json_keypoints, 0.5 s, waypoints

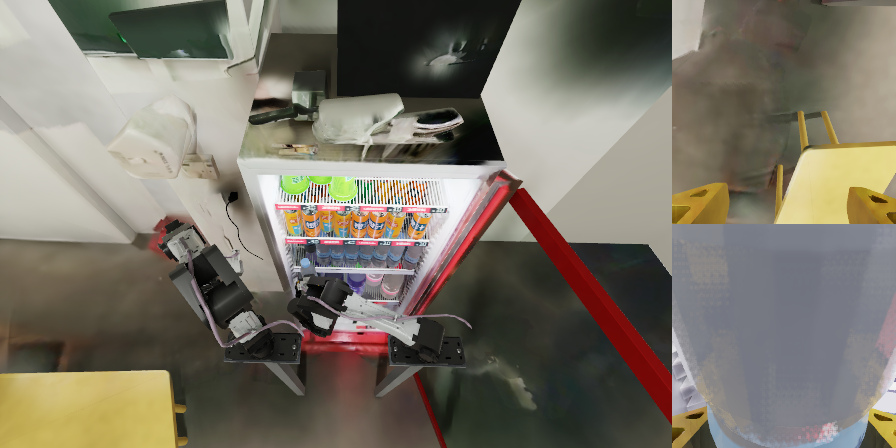R 290 126 270, 96 7 -26, 10 -99 11, 54. L 172 390 527, -2 -1 -100, -95 -31 2, 51. Camera -196 24 1419, 55 1 -84, 2 -100 0
{"right": {"points": [174.8, 118.0, 301.7, 286.6, 162.8, 266.0, 294.0, 89.5, 274.1]}, "left": {"points": [174.0, 391.0, 647.4, 138.1, 379.4, 528.1, 205.7, 401.2, 526.8]}}

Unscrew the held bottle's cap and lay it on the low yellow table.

{"right": {"points": [127.8, 133.9, 331.4, 229.6, 192.2, 301.2, 242.0, 161.5, 302.1]}, "left": {"points": [174.1, 391.1, 647.6, 138.5, 379.6, 528.3, 205.4, 401.2, 526.9]}}
